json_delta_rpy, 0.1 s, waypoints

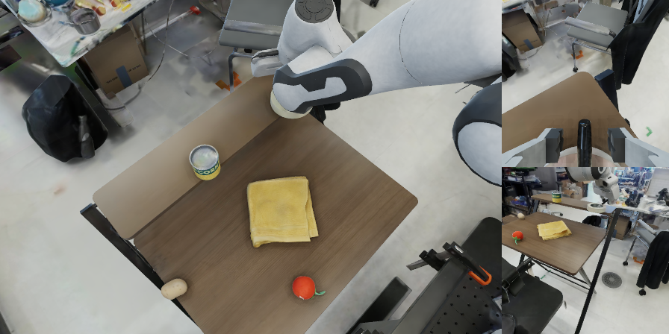R 766 -141 173, 31 -18 -93, -48 -88 1, 40. Camera 349 324 812, 36 -29 -89, -64 -77 -1

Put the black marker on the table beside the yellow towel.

{"arm": {"position": {"x": 2.5, "y": -0.9, "z": -1.9}, "rotation": {"roll": 0.5, "pitch": -0.3, "yaw": 0.2}}}
